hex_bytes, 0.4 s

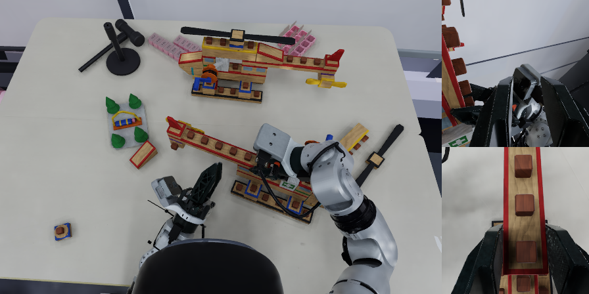R 73 578 230, -63 73 26, 39 1 92, 31. L -9 525 197, 48 -50 72, -28 -87 -42, 24. Camera 700, 0 91 42, 100 0 0

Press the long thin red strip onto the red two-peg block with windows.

7EF8067FE8097F5812662800800800800800800B4F
